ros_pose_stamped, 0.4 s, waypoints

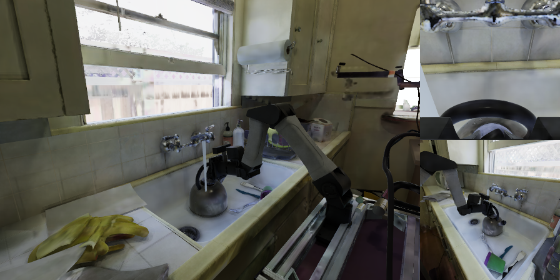R 538 -54 -4, 98 -5 -21, -5 -100 0, 29. Camera -77 617 408, 65 -72 -25, -74 -67 0
pose: {position: {x: 0.5378, y: -0.0536, z: -0.0036}, orientation: {x: 0.778, y: -0.021, z: 0.627, w: 0.016}}
gripper: {position: 0.0291}

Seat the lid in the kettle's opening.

pose: {position: {x: 0.5475, y: -0.0530, z: -0.0163}, orientation: {x: 0.785, y: -0.021, z: 0.619, w: 0.014}}
gripper: {position: 0.0000}
